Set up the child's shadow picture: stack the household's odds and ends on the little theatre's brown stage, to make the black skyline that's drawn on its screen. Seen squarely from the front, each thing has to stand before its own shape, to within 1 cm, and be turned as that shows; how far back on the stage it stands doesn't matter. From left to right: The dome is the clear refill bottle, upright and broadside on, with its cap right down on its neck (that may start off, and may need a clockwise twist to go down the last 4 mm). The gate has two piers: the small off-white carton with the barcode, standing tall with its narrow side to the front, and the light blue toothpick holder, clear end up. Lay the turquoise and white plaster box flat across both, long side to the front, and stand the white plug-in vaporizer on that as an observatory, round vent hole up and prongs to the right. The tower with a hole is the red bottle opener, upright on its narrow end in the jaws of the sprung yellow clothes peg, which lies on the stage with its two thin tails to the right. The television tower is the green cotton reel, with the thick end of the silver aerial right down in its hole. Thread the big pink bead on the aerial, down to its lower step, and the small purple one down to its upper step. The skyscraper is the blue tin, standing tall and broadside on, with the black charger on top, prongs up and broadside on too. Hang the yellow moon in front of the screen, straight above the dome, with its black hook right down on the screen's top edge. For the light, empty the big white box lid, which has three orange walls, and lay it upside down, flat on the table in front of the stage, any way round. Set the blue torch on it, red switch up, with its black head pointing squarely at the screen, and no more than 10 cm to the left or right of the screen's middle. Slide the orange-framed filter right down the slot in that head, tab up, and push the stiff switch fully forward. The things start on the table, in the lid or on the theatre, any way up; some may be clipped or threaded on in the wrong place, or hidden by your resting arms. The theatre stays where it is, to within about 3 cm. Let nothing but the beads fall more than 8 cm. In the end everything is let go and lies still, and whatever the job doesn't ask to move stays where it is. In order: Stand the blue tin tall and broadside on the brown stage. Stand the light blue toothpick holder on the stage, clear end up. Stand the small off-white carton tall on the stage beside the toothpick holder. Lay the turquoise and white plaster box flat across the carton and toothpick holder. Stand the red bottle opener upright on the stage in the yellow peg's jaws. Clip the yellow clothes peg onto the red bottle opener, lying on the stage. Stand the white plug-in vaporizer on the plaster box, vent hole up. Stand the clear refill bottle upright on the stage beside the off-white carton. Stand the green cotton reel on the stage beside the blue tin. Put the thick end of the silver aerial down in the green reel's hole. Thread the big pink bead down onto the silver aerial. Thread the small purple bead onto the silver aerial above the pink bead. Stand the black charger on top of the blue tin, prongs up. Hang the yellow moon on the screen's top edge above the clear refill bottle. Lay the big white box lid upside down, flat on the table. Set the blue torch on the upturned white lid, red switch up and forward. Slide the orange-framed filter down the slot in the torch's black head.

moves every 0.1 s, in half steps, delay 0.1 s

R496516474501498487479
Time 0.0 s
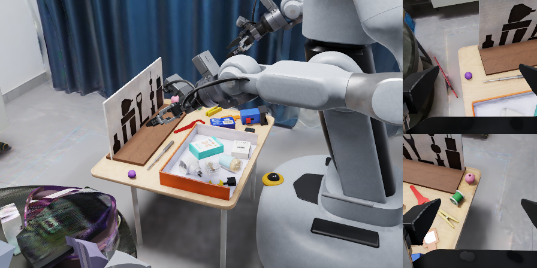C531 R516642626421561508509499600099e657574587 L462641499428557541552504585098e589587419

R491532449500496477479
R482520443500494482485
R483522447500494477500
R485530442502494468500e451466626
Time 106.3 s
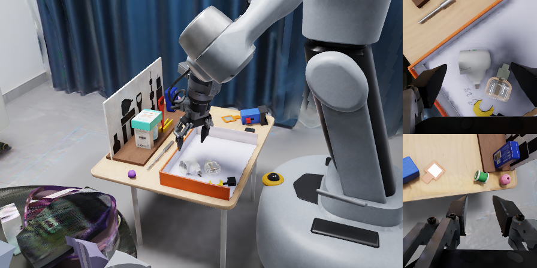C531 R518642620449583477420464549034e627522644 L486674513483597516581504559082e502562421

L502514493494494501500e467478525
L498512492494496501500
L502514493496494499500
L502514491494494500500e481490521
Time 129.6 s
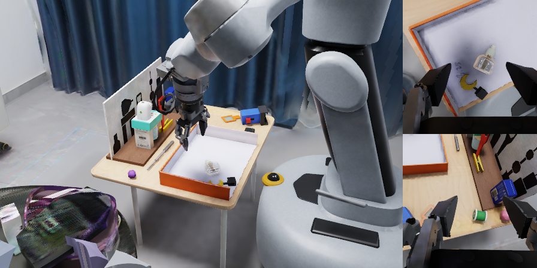C531 R503641607446573458422475557060e617533644 L490663503504596528567476571072e505549406

R537500526 L510512508489512499500e452478541
R539504525502502500500 L505510503490512500500
R546500534503504503500 L509516504484516502500
R560504549503506503500 L518518514484520500500e441474577
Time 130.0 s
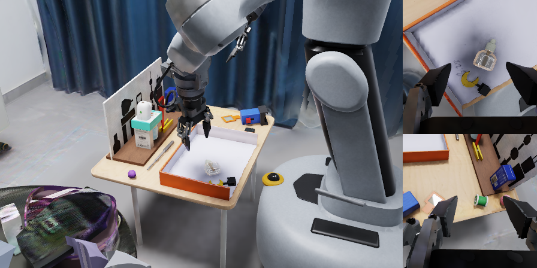C531 R512641614443573462424472559060e623527644 L492666505507598518574482565072e496547415

R542504529 L508512506490514500500e454470557
R516504513 L507518502484516500500
L518528508475526500500
L522530521477530500500
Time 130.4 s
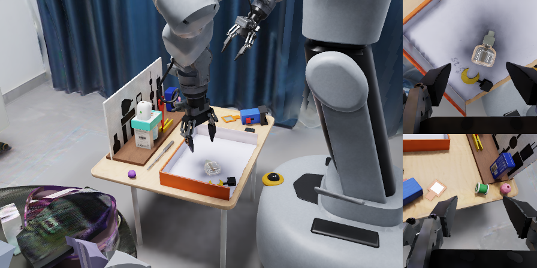C531 R518641620442573464426471560060e627523644 L496670507510599506582489556072e486543431

L510530506478524501500
L504524499482518502500e476476601
L504522499488514501500e487482580
L501520498490510502500
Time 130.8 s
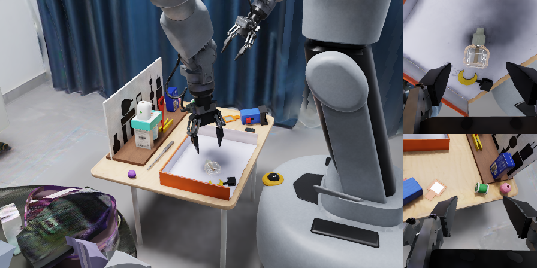C531 R518641620442573464426471560060e627523644 L500675510510599491590495543072e479539454

L501518498490508502500
L506516499492508500500e498488558
L506516499494508500500e497482563
L498514499494508501500
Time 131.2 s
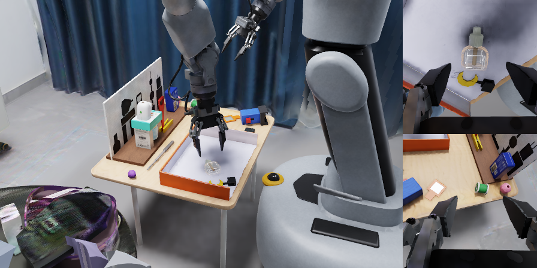C531 R518641620442573464426471560060e627523644 L501678510509598484593497538072e478537466

L500514498492508502500
L504512499494506500500e504488549
L504506499e500484535
L491500496
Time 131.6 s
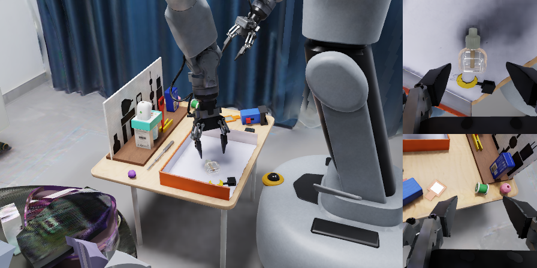C531 R518641620442573464426471560060e627523644 L502680511509598480594498534072e479536474

L497502495
L499502496
hold
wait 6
L503516495498502500500
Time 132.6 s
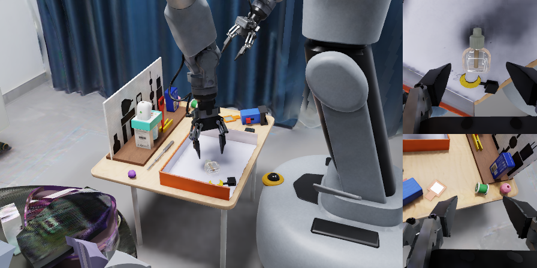C531 R518641620442573464426471560060e627523644 L501680510508598480594499533072e479535476

L502526491496504499500
L504528491493502498500
L499522494496502499500e509504535
L499514496e506494533
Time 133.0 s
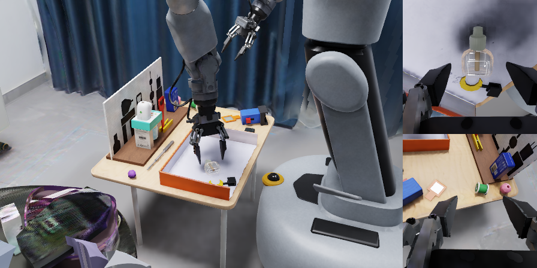C531 R518641620442573464426471560060e627523644 L502685508508597477595499532072e480538478

L495508495
L495510497
L501514498
L503512497
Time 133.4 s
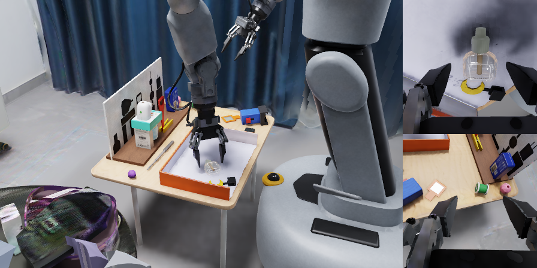C531 R518641620442573464426471560060e627523644 L501687508508597476595500531072e481538482

L501510498e504502516
L500510500e504502516
L500504500498500500492
L498502500498500500492
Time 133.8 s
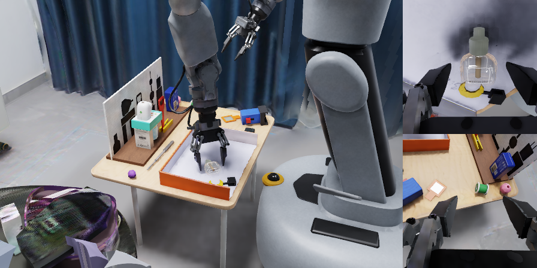C531 R518641620442573464426471560060e627523644 L502689507508597476595499531071e482539483

L502500501500500500484
L502500500500500500484
L502500500500500500484
L502500500500500500484
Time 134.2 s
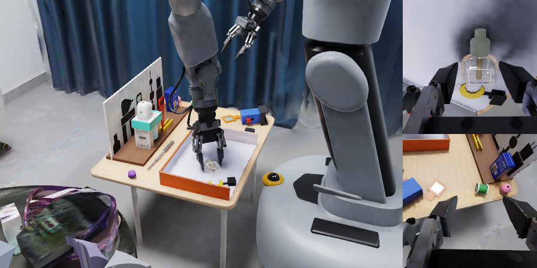C531 R518641620442573464426471560060e627523644 L502690507508597476595500531052e482539484

L502500500500500500484
L502500500500500500484
L502498500500500500484
L502498500500500500492
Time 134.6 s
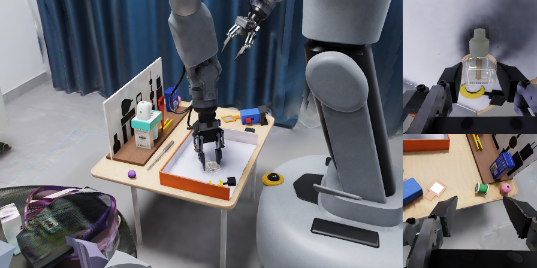C531 R518641620442573464426471560060e627523644 L502690507508597476595500531043e482539484

L502500500500500500492
L500500500500500500492
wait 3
L498480500
L498460500502498501490
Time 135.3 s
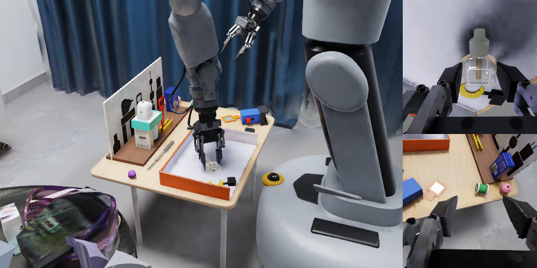C531 R518641620442573464426471560060e627523644 L502689507508597476595500531043e481538483

L487442507514492513490
L484432512521486519490
L484440510523486519490
L475454516526486520490
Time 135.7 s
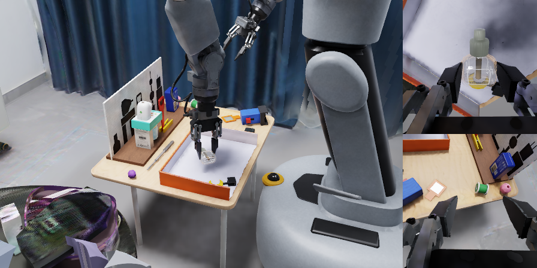C531 R518641620442573464426471560060e627523644 L497678508498599487592507539043e478529475

L467468516524486521490e492494428
L462474520524486521490e497506431
L464484521526484520490
L464490519524484521490
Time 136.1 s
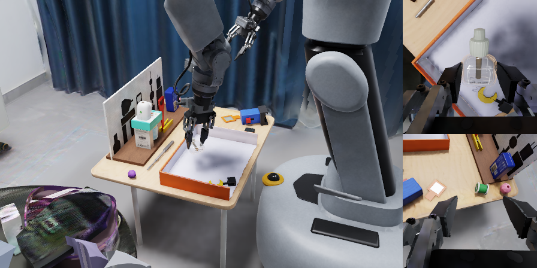C531 R518641620442573464426471560060e627523644 L488672512482598504585514551043e476527462

L463494516524484521490
L461496516524486523490
L462500514522484523490
L464502513522484521490e511542470
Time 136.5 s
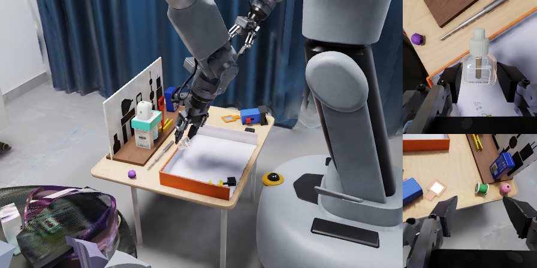C531 R518641620442573464426471560060e627523644 L478670516463591518576518563043e477531455

L458504513524484521490e513546470
L454504514524484523490
L454504514524484523490
L456506515524484523490
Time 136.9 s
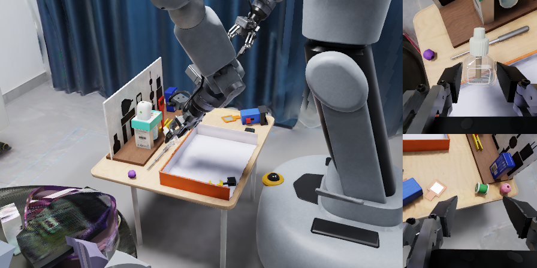C531 R518641620442573464426471560060e627523644 L469671519446579529565517574043e480540451

L452508514522484523490
L452508516522484523490
L446508516524482523490e535572483
L446510516524482523490e545580474
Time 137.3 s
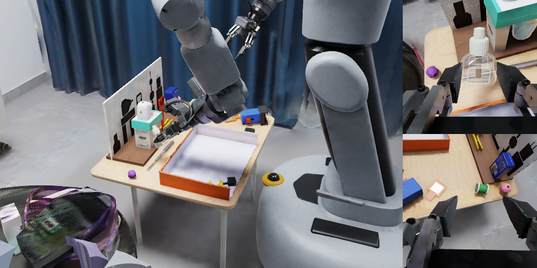C531 R518641620442573464426471560060e627523644 L460672523430563535553512584043e484551452

L444516506522482521490
L449516511517486520490
L459510510512490516490e542558494
L470514505511492512490e545556481
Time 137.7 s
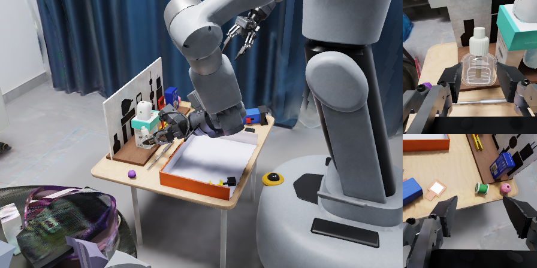C531 R518641620442573464426471560060e627523644 L450674527419546536543506590043e492565451

L474520494508490508490
L480516501506492507490
L481508507508494506490e535536493
L486510501506496507490e541540482
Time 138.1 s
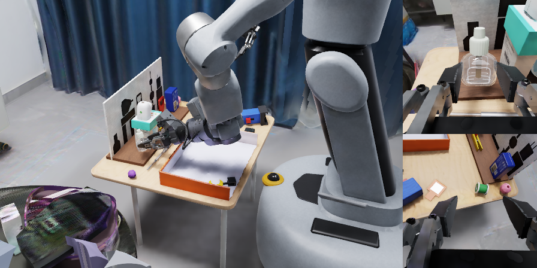C531 R518641620442573464426471560060e627523644 L446677528415539534538503592043e498573450

L487516491503494505490
L485512498503496505490
L485506506505496505490e533528498
L490504502e535528485
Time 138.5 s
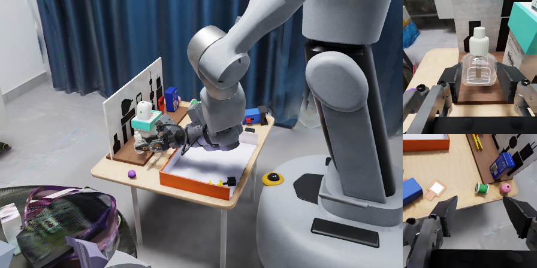C531 R518641620442573464426471560060e627523644 L444679528412535534536501593043e504579449

L496506493
L495500495
L496498499
hold
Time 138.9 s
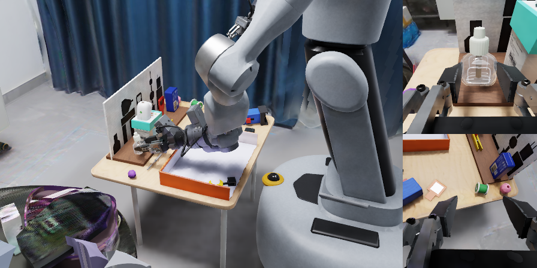C531 R518641620442573464426471560060e627523644 L443680528412534533535500594043e509583448

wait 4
L498508500
L496516501500500502490
L498518500501498504490e534526504
L500512500e535526493
L500514494
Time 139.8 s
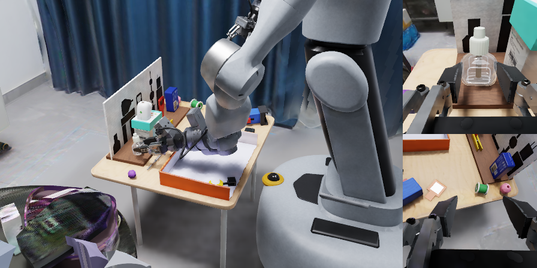C531 R518641620442573464426471560060e627523644 L442682529411532533535501594043e512585449

L498510499
L500508500
L502508500e527516491
L504506499e532518486
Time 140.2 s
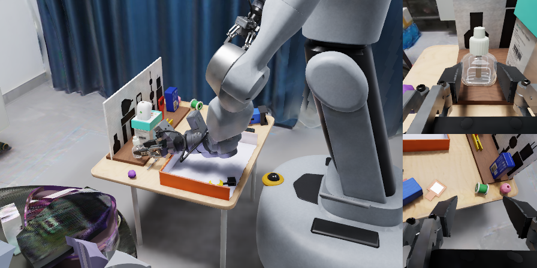C531 R518641620442573464426471560060e627523644 L442683528411532533535501594043e515587449

L508508492
L505504497500498498515
L503504497500500498515
L503502497502500500512
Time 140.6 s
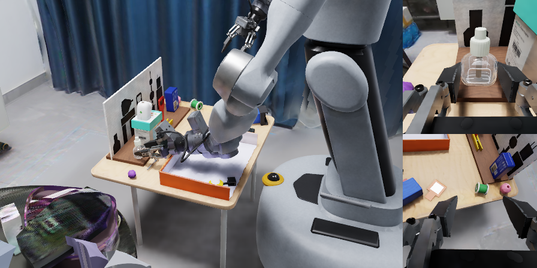C531 R518641620442573464426471560060e627523644 L443684528411532532534501594049e518589447

hold
hold
hold
hold
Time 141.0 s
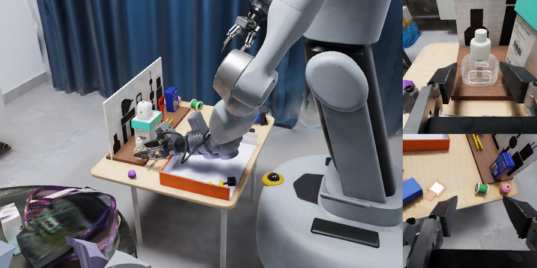C531 R518641620442573464426471560060e627523644 L443684528411532532534500594057e519589446

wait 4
R489516490514490497500 L514490497
R477534483526478496500 L529482491
R468526473524476498500 L545470483
R475522482522478499500 L552462477499504496500e521490427
R484514487516484498500 L543468483e527496435
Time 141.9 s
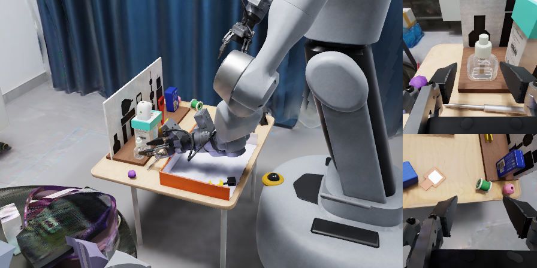C531 R515648617449580469418464544060e623528644 L449680524411532532534501594057e519587440

R487514489516486498500 L531462476503502495500
R489518490520484497500 L525450469502504493500
R488516484518484498500 L522450457502504493500
R488516484518482498500 L524448463502504493500e514464424
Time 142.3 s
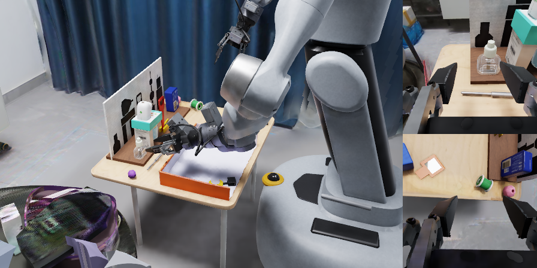C531 R512651616453585475413460529060e618532644 L454672516413536534536500593057e521583425

R489518488518482498500 L526450463502506491500e520462423
R486516487518484498500 L521450460504504493500
R489516488518484498500 L519448460502504493500
R488514486518482498500 L521448460502506491500
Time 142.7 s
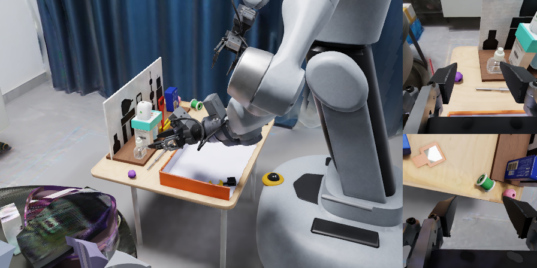C531 R509655614458589482410459512060e614535644 L458662507416540537539497592057e523574410

R491516490518482498500 L518450458502506491500
R489514488518482498500 L517450461502506493500
R491516490520484497500 L517448461502506493500e517438444
R489514488518484498500 L517450459500504494500e520436448
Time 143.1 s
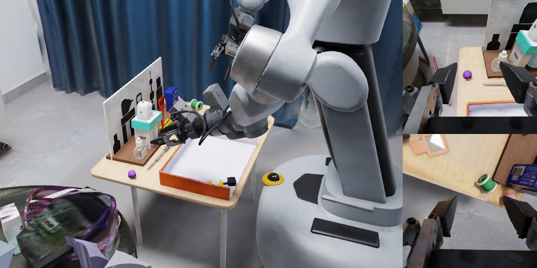C531 R507658612461592490408460494060e608539644 L462653497420544540542494590057e523560398

R491516488517482496500 L516450457500504494500
R488516493520482497500 L518448458502504493500
R490516492520484497500e475526492 L514450455501504496500
R489522490524482496500e470530489 L512472481
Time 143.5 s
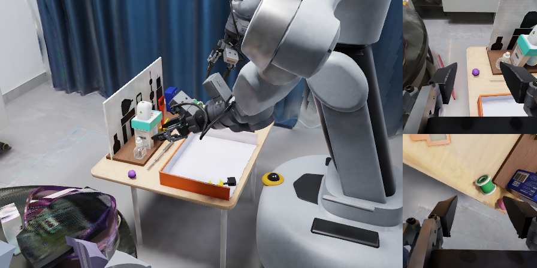C531 R505662611464593498409464477060e602543642 L464643487423548542544492589057e526547389

R485526489526478496500 L505490497
R486528487528474495500 L503498505
R484526494530476495500
R485530489528476495500
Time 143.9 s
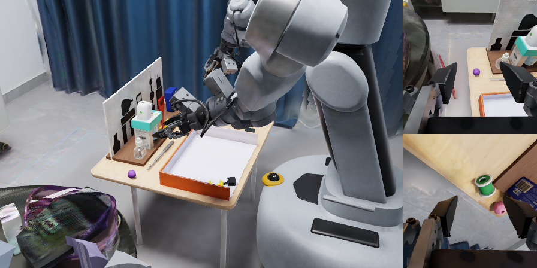C531 R501667609466593511414474456060e594549640 L465641485424548543545491589057e527543387

R483530490528474495500
R486534495528476495500
R484530496526480496500
R492522500518486498500
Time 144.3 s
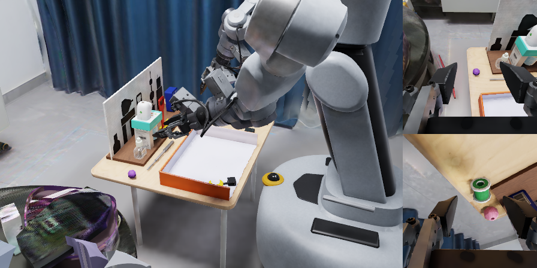C531 R497673606465591524424487437060e584554635 L465641485424548543545491589057e527543387

R490518502512490499500
R492516508512492497500
R493514504510492498500
R493512506510492500500 Le510504498
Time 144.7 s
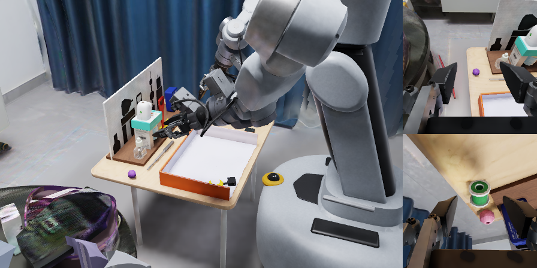C531 R495676606464589529429494430060e578557632 L465641485424548543545491589057e527543387

R495514505510494500500 Le510504498
R494514501510494498500
R497512503508494498500
R499506504
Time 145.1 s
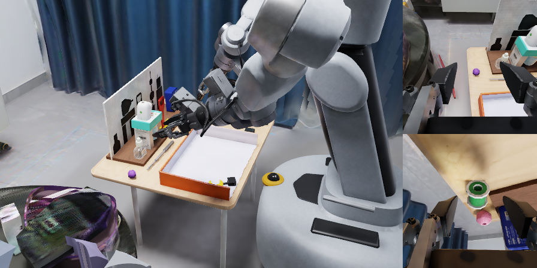C531 R494679606463587533432499427060e575558630 L465641485424548543545491589057e528543386

R501502506
hold
hold
R494514508
R487526514
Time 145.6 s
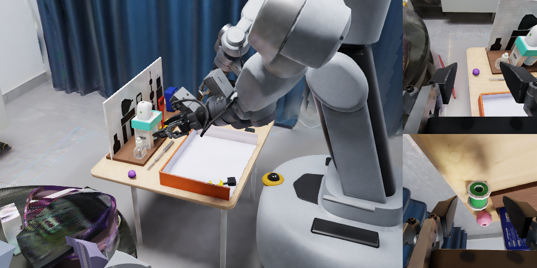C531 R494680607463587533433500426060e574559629 L465641485424548543545491589057e528543386

R489528515500502500500
R495520512
R494516508
R495516503
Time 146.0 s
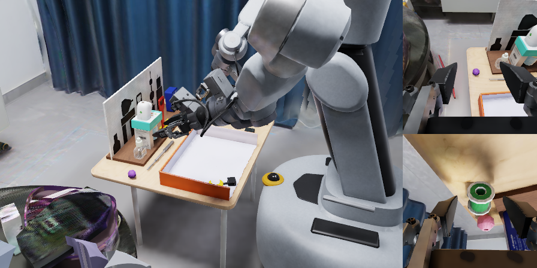C531 R491684609463586534433500426060e573560627 L465641485424548543545491589057e528543386

R495516503
R497514505
R497512505
R497512503
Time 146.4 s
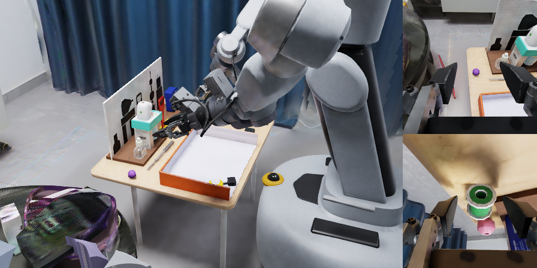C531 R490687611463586534433500426060e572562626 L465641485424548543545491589057e528543386

R498510500
R498508500
R500504500500502500492
R501502498500502500492
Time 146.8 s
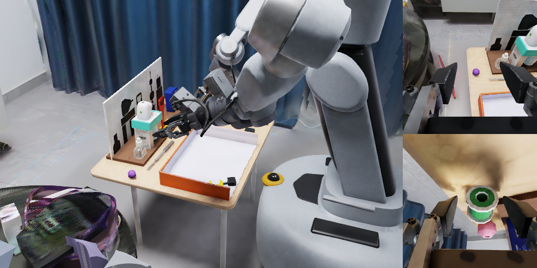C531 R489689611463586534433500426059e572563625 L465641485424548543545491589057e528543386

R501502498500502498484
R501502498500500498484
R500500500500500500484
R500498500500500500484
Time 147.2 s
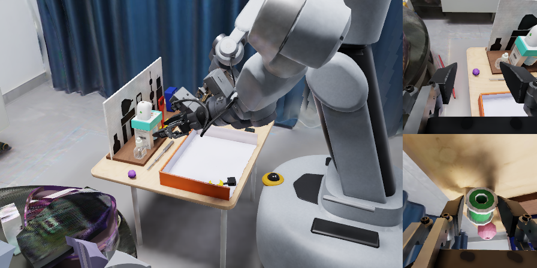C531 R490689611464587534432500426040e571563625 L465641485424548543545491589057e528543386

R500498500500500500484
R500500500500500500492
R500500502500500500492
R500498502500500500492
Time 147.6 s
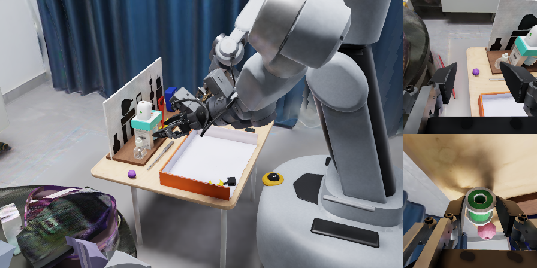C531 R490689611464587534432500426038e572563625 L465641485424548543545491589057e528543386

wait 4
R500480502499504502490
R500464500497506503490
R500458492485514506490
R502460485476522510490
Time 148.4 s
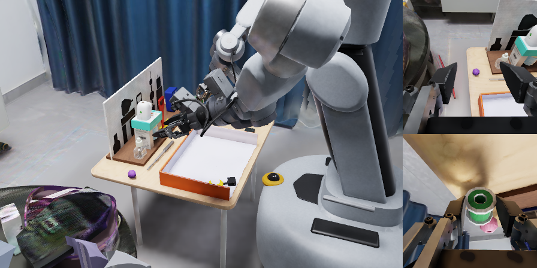C531 R490685611464587533430497429038e574561627 L465641485424548543545491589057e528543386

R506466482474526513490
R512476474474526513490
R515482469474524513490
R515484476476524510490
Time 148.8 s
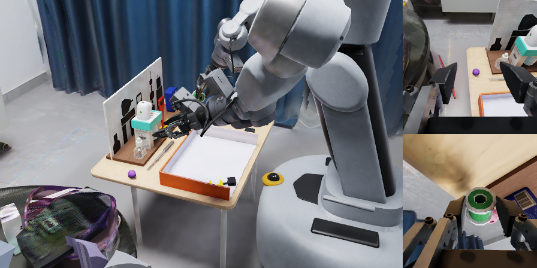C531 R492678607461589524419479445038e582559632 L465641485424548543545491589057e528543386

R515488476476526510490
R512488474474526513490
R516490475474526511490
R516490480476526510490
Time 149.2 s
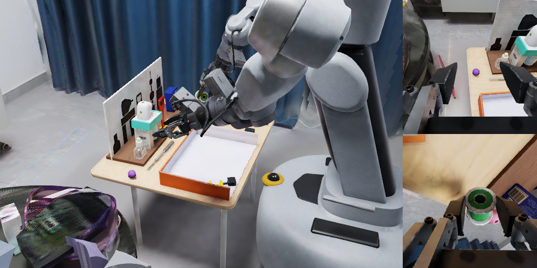C531 R494675603457589515413464467038e590559633 L465641485424548543545491589057e528543386

R509490477476526510490e552518493
R508494475474526511490e553522489
R502494477474526513490
R498494482476526510490
